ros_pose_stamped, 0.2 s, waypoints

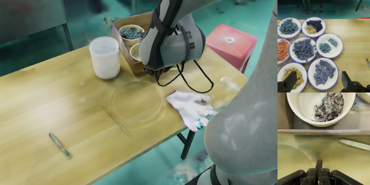R 460 -412 36, 18 -3 -98, -17 -98 0, 0. L 348 361 404, 48 -1 -87, -1 -100 1, 88. Camera -43 -1 702, 54 -35 -76, -54 -84 1
right_pose: {position: {x: 0.4604, y: -0.4121, z: 0.0355}, orientation: {x: 0.992, y: -0.087, z: 0.089, w: 0.007}}
right_gripper: {position: 0.0000}
left_pose: {position: {x: 0.3482, y: 0.3606, z: 0.4040}, orientation: {x: 0.968, y: -0.005, z: 0.250, w: 0.006}}
left_gripper: {position: 0.0878}

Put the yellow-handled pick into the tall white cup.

right_pose: {position: {x: 0.4636, y: -0.4113, z: 0.0323}, orientation: {x: 0.992, y: -0.090, z: 0.089, w: 0.007}}
right_gripper: {position: 0.0002}
